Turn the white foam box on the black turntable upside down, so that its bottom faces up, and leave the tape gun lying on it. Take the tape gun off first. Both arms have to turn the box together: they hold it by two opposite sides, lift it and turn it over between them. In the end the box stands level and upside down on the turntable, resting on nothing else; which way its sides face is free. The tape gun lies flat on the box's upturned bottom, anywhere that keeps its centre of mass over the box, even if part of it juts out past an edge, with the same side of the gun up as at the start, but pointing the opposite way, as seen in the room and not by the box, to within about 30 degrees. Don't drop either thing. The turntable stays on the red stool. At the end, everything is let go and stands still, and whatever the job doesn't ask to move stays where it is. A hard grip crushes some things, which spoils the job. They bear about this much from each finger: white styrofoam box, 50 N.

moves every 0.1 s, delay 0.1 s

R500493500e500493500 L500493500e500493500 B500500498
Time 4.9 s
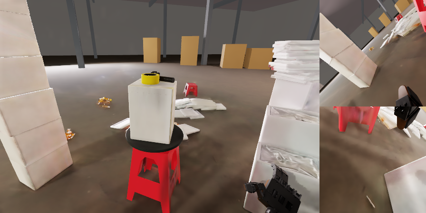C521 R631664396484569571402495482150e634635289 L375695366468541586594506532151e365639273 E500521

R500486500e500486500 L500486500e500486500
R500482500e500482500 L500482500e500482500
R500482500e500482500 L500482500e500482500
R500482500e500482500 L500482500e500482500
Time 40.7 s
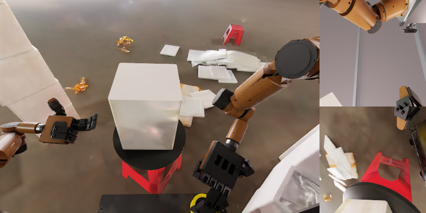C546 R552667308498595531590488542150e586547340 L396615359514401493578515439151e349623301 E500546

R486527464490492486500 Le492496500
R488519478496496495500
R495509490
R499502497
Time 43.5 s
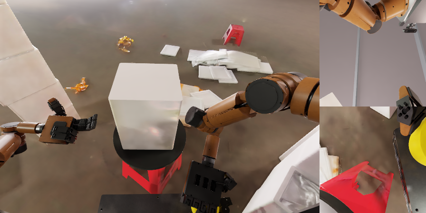C546 R545679294514597519581477554089e572565331 L396615359514401493578515439151e347622301 E500546

R500497501
hold
hold
R500490503500502500500
R501481507500504500500
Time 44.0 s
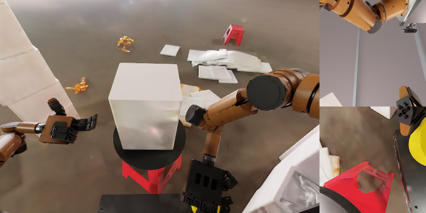C546 R545677295514597519582477553089e573561331 L396615359514401493578515439151e347622301 E500546

R496461510500509501500
R490445511500514501500
R485439510500517500500
R481438508500519500500
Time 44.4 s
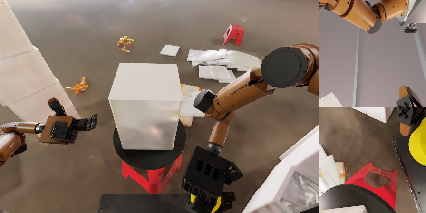C546 R543659298517597516589478539089e577544334 L396615359514401493578515439151e347622301 E500546

R479438508501519500500
R479438508501519500500
R479438509500520501500
R479439509500521501500
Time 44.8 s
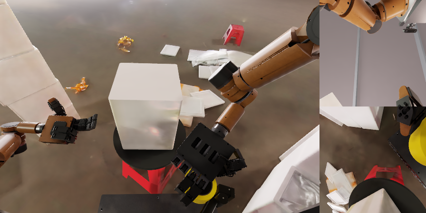C546 R534632301522597511597477511089e586517330 L396615359514401493578515439151e347622301 E500546

R478439511501522501500
R478439513501523501500
R479440516500527500500
R480440519500529500500
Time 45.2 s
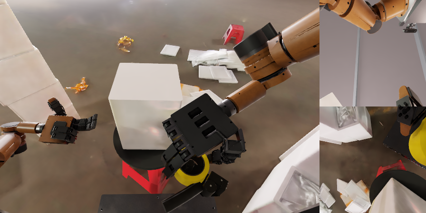C546 R524607307524597502594477476089e599496318 L396615359514401493578515439151e347622301 E500546

R480442523501532501500
R480443526501534501500
R481449532501534500500e508476440
R480453539501533500500e497484445
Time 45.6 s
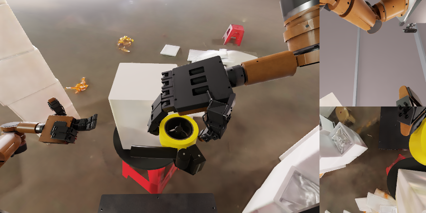C546 R516583318522597490570477433089e609481297 L396615359514401493578515439151e347622301 E500546

R482461547501530500500
R482467552502526500500
R483475556501522500500
R483479557500520501500
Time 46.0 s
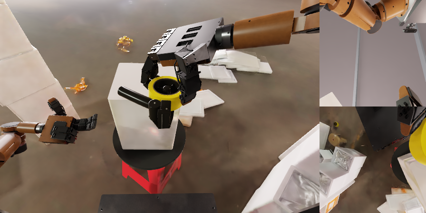C546 R508567339516597482534478409089e606478287 L396615359514401493578515439151e347622301 E500546

R483485559500518501500
R483490559500516500500
R485504547499512500500
R487516535499507501500
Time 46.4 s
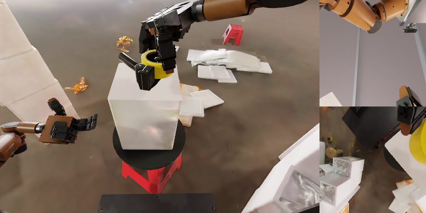C546 R501561364511597479510478403089e600483300 L396615359514401493578515439151e347622301 E500546

R494527520
R498534506
R501525501
R502514501
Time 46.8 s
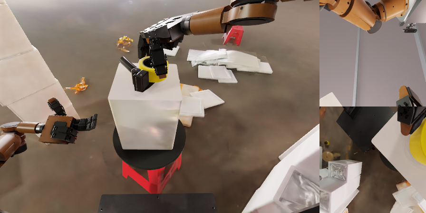C546 R498572371508597478506477403089e589488301 L396615359514401493578515439151e347622301 E500546

R501505501500500499540
R501501500500500499540
R499500500500500500537e498500497
R500500500500500500524
